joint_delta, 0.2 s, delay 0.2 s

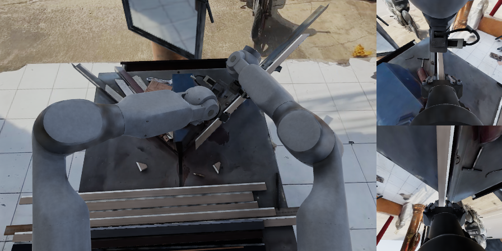R joints -145 -84 74 33 -3 12 -60, 801 -267 59, 45 -40 -80, 66 75 0, 28. L joints 134 80 -84 -76 -129 30 -15, 629 -114 65, 40 -38 -84, -68 -74 1, 28. Camera 119 18 875, 49 1 -87, 2 -100 0

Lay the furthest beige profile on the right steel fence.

R452441505376505539488493 L507488516527540507550492
